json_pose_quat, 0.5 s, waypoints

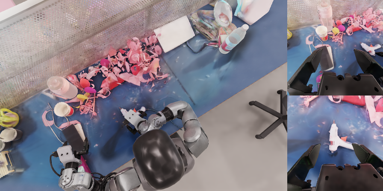R 208 26 75, 54 19 -82, 35 -94 1, 82. L 225 292 189, 78 -26 -57, -30 -95 2, 82. Camera 116 16 952, 20 -10 -98, -47 -88 0
{"right": {"position": [0.208, 0.026, 0.075], "rotation": [0.049, -0.939, -0.170, -0.295], "gripper": 0.082}, "left": {"position": [0.225, 0.292, 0.189], "rotation": [0.081, 0.876, -0.131, 0.457], "gripper": 0.082}}

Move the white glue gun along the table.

{"right": {"position": [0.258, 0.051, 0.038], "rotation": [0.041, -0.944, -0.143, -0.293], "gripper": 0.056}}
